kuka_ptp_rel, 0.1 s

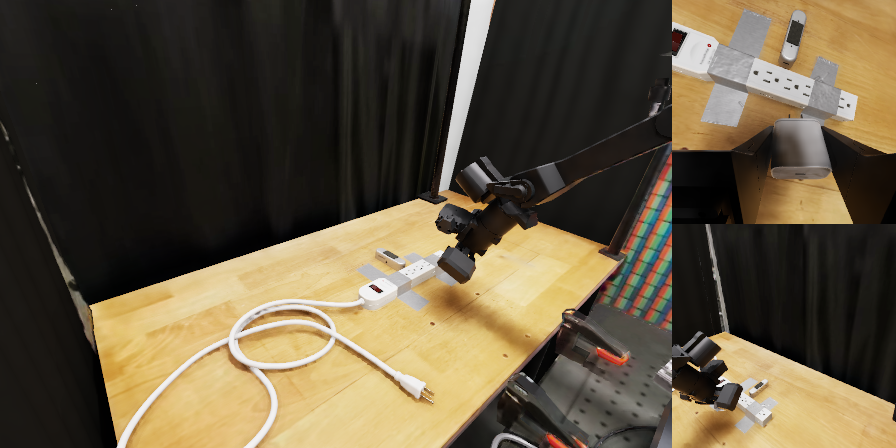R joints -6 109 66 -17 1 -24, 446 -52 76, 50 -7 -86, 24 -94 22, 38. Camera 135 536 460, 69 -58 -44, -63 -77 3

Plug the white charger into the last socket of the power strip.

PTP_REL {A1 0.09, A2 0.90, A3 1.45, A4 -1.09, A5 0.69, A6 -1.49}
GRIP(0.0)
